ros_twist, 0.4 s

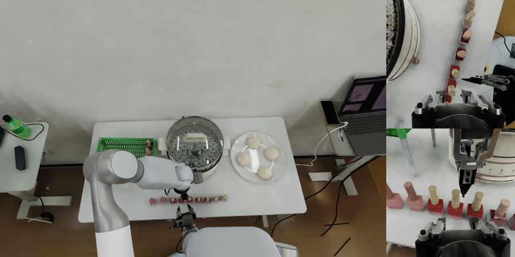R 353 60 44, 69 14 -71, 20 -98 0, 42. L 387 61 110, 0 0 -100, -97 -24 0, 35. Camera 76 37 1348, 49 -3 -87, -3 -100 1

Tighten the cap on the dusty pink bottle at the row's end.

right_twist: {linear: {x: -0.007, y: 0.113, z: 0.010}, angular: {x: -0.01, y: 0.00, z: 0.32}}
right_gripper: {position: 0.042}
left_twist: {linear: {x: -0.003, y: 0.115, z: 0.000}, angular: {x: 0.00, y: 0.00, z: 0.26}}
left_gripper: {position: 0.036}
